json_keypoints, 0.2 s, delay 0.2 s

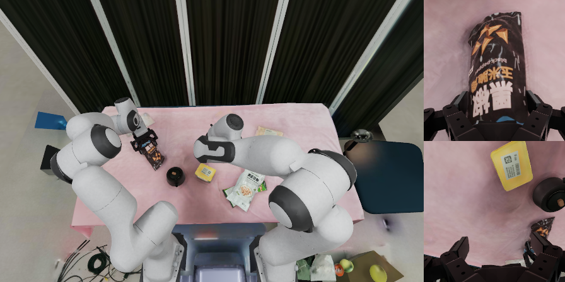R 438 75 193, 23 36 -90, -70 71 10, 85. L 508 400 14, -27 -22 -94, -63 77 0, 78. Camera -148 16 1190, 52 2 -85, 3 -100 -1
{"right": {"points": [409.7, 31.6, 301.6, 474.5, 38.2, 187.9, 401.0, 112.2, 198.8]}, "left": {"points": [540.5, 426.2, 126.7, 477.4, 437.8, 14.1, 539.4, 362.2, 14.1]}}

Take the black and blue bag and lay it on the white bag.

{"right": {"points": [411.2, 32.5, 300.8, 475.9, 39.0, 187.1, 402.5, 113.3, 198.0]}, "left": {"points": [540.5, 425.7, 130.7, 477.7, 436.9, 18.1, 539.2, 362.0, 18.1]}}
